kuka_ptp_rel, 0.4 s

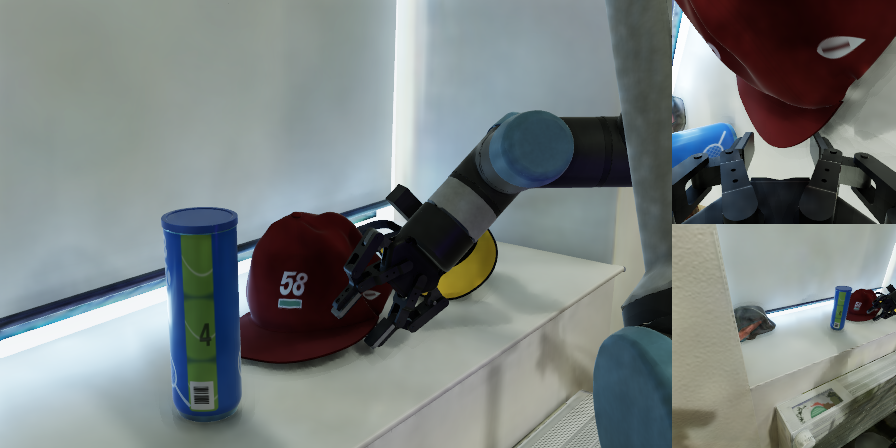R joints -247 -55 104 -120 -47 -26, 486 -382 45, 54 48 -69, -52 -45 -72, 51. Camera 196 475 411, 34 -90 -27, -94 -35 0

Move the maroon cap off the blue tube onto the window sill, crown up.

PTP_REL {A1 -4.13, A2 -5.23, A3 -4.29, A4 12.99, A5 -1.33, A6 -5.32}
GRIP(78.2)
